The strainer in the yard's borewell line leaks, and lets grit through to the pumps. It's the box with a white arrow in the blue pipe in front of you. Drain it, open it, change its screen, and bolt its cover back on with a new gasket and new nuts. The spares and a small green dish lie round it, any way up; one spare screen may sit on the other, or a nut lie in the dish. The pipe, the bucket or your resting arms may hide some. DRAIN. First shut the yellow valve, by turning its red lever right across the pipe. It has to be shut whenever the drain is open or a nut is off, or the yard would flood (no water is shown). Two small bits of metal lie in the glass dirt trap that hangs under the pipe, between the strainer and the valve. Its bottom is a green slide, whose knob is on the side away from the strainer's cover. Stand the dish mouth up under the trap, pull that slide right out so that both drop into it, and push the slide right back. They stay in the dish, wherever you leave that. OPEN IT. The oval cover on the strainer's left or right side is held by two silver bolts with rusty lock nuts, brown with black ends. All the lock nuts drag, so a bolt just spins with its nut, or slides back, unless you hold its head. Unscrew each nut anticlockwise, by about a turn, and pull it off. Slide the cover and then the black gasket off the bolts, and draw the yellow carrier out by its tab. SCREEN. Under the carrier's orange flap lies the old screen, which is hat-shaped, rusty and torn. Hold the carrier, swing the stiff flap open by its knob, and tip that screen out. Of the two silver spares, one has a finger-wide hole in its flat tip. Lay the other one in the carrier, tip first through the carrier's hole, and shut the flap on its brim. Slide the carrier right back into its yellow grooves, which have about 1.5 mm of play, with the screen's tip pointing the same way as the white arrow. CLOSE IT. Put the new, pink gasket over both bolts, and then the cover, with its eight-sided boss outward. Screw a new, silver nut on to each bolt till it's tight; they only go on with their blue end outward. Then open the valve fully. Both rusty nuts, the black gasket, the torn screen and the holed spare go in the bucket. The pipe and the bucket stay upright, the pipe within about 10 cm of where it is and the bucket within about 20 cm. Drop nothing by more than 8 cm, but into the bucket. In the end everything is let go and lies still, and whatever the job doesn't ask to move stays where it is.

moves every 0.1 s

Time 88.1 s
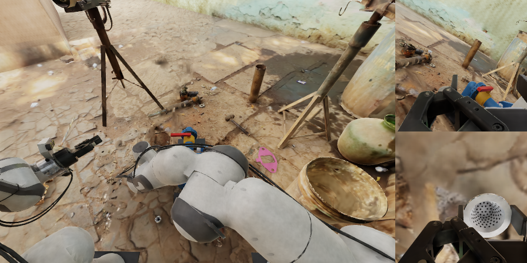C550 R436724342497600500400497501062e509588281 L389638358569500573563450441078e384533269

R510512499499499496520
R506509500499499498520
R502505500500500499520
R500501499500500499513
hold
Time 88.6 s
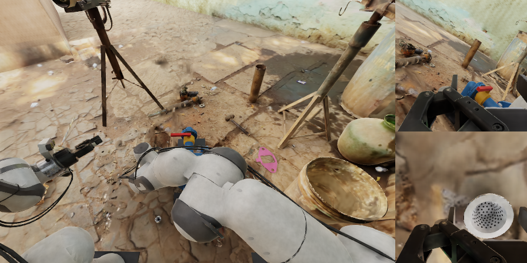C550 R438728342500600499400500501082e509590281 L390638357569500573563449441078e384533269

R499498499
hold
hold
R502499500
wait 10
R501492499
R500484499
R500469500
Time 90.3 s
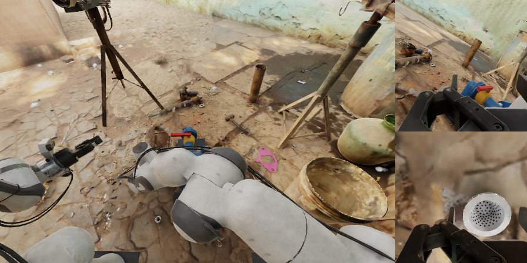C550 R438727342501600500400501501082e509590281 L390638357569500573563449441078e384533269

R501457499
R502454498499500500500
R505450500494503500468
R507449501490506500468
R508451504488508501471
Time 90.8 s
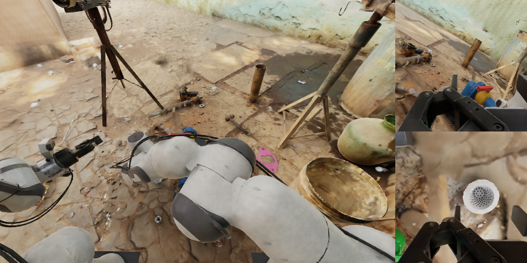C550 R439710344502600496400502504063e511579281 L390638357569500573563449441078e384533269

R506451505485510502481
R502451504483511504492
R497456504483511504500
R495456505483512505500 L514500502499504505460
R493456506482513505500 L529501505498508510460
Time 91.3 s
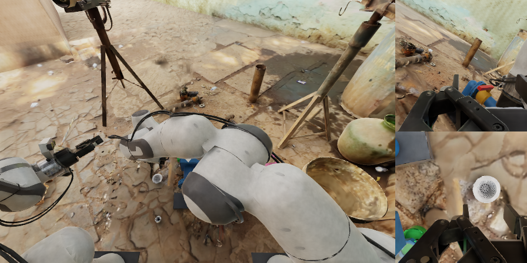C550 R443692346501598478402505517050e518572286 L391638358569502572563451440070e386532269

R492460506483512505500 L537500505497510512461
R496460508483512506500 L545499505496513515471
R499461510483513506500 L548499502496514516481
R500466509485513506500 L543499499496513515490
R505469511485514507500 L544499498496513515500
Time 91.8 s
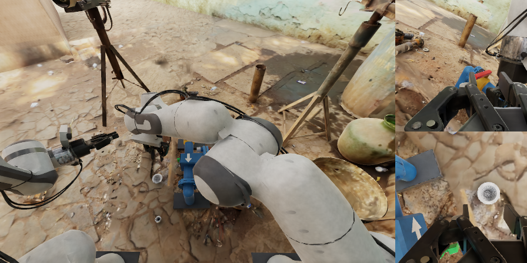C550 R447678350495592461405508530050e524572292 L407639363576517562563460434036e395527268

R510471510485515507500 L544500497495514516500
R510474509486514507500 L540501497495513514500
R517475509486515507500 L541500498495513515500
R522476510486516507500 L542501499494513515500
R523479508487516507500 L539501499494513514500
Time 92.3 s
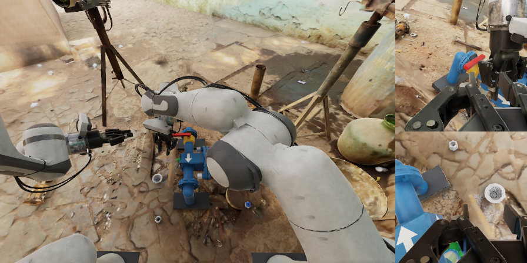C550 R457670355485584449411511545050e532570297 L423639364580534550560469426036e405523265

R528483507488516507500 L539500499494513514500
R532486505489516507500 L537500500494512514500
R535488504489517507500 L537501502494512514500
R523489500492513507500 L526500502494509510500
R525490501492513507500 L526500504495509510500
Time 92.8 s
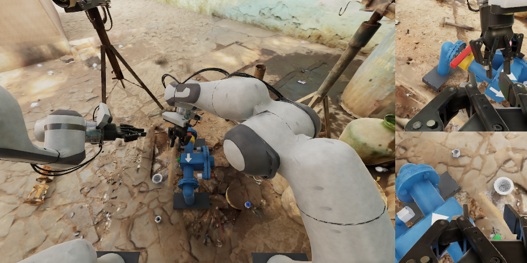C550 R472668359472577443421515559050e541565301 L438639365579549538554475419036e412521262

R526491501492514507500 L527501505494510511500
R532492503491515507500 L532502506494511513500
R523493503494512506500 L525501506495508510500
R526493505492513506500 L529502507495509511500
R527492505491515506500 L532505507494511513500
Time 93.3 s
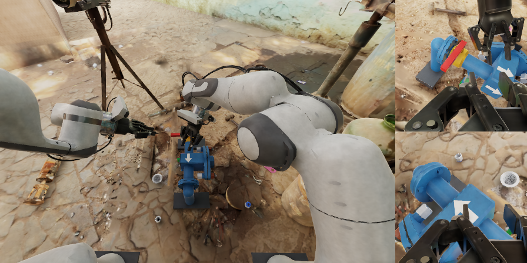C550 R485667360462571441430519568050e549561302 L449639366574561527548479415036e417521262

R525492505490515506500 L531506508494510513500
R528492507489517506500 L536508510494511514500
R530491509487518506500 L538513511494512516500
R524492508489516505500 L532515511494511514500
R523492509488516505500 L534520514494511514500
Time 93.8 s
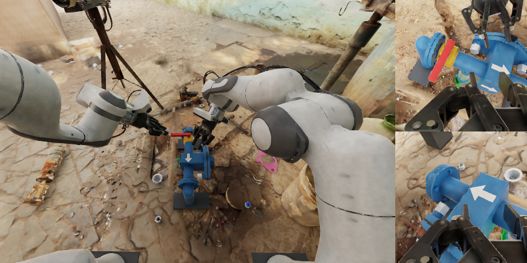C550 R498666361449560438442529576050e558561305 L464641367564576514538484409036e421521264

R521493509486516504500 L534524515494512515500
R515494509488515504500 L529525514494510513500
R514496510487515504500 L531528515494510514500
R514497511486516504500 L532532515494511515500
R512499511487514504500 L528531515494510514500
